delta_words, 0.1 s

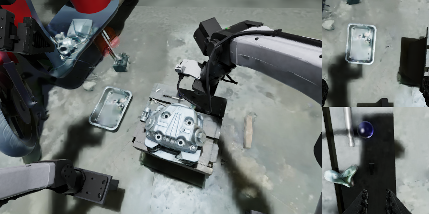R 76 486 300, -21 97 13, 42 -3 91, 19. L -324 229 290, 10 88 46, 98 0 -21, 94. Camera 849, -11 89 45, 99 12 0

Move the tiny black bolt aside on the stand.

R left 2 down 11 near 8 tipnear 2 close 1
